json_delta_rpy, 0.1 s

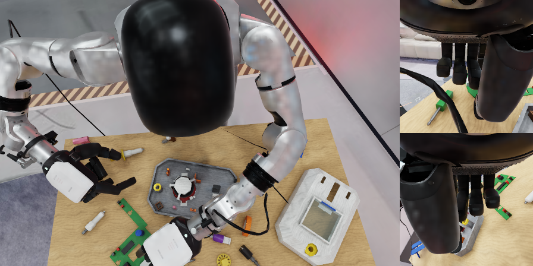R 107 -175 295, -35 74 -57, 90 43 -1, 62, tips 7 74 203, -10 190 198, -14 78 131, -32 80 122, -51 87 115. L 295 -102 211, -35 -23 -91, -34 93 -11, 40, tips -55 -86 193, -71 -177 185, -50 -79 119, -66 -79 108, -83 -84 96. Camera 295 -6 895, -39 5 -92, 13 99 0

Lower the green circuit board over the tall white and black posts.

{"right": {"grip": 0.65}, "left": {"position": {"x": -0.9, "y": -4.8, "z": 1.1}, "rotation": {"roll": -1.0, "pitch": 0.4, "yaw": 0.4}, "grip": 0.36}}
